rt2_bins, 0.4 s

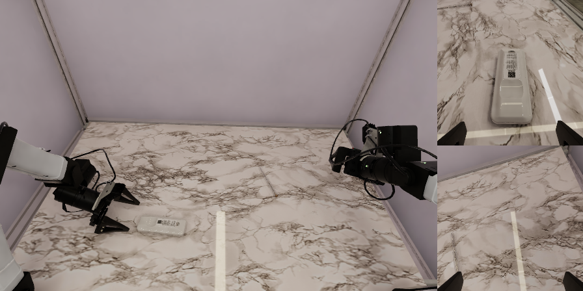R 358 -369 173, 77 5 -64, -12 -97 -22, 94. L 256 241 43, -8 -89 -44, -100 8 2, 85. Camera -148 15 663, 76 -2 -65, 0 -100 4

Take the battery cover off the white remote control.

0 128 128 128 128 128 128 0 127 128 127 128 128 127 26
